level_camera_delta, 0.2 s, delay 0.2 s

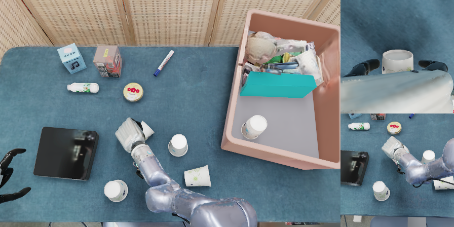R -117 819 217, 9 99 9, -72 0 69, 66, tips -1 88 128, -10 142 143, -21 77 98, -34 85 78, -49 82 69. L -381 637 80, 41 79 46, -1 -50 87, 96, tips -11 70 140, -2 153 141, 12 80 93, 28 85 80, 45 83 72. Camera 855, 1 93 36, 100 -1 0

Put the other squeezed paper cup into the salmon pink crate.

R501503500500500500506t500500500i500499500
